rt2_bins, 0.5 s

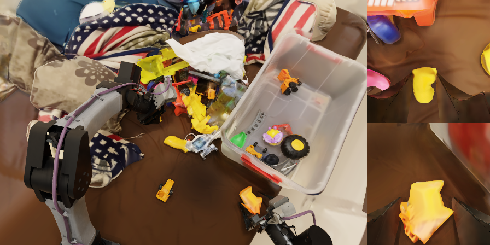R 267 -168 21, 68 68 -26, 70 -72 -5, 68. L 446 199 20, 31 -53 -79, -83 -56 5, 31. Camera 145 2 770, 38 12 -92, 29 -96 -1

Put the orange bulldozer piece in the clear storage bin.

0 111 137 197 124 124 126 174 126 102 187 128 125 122 197
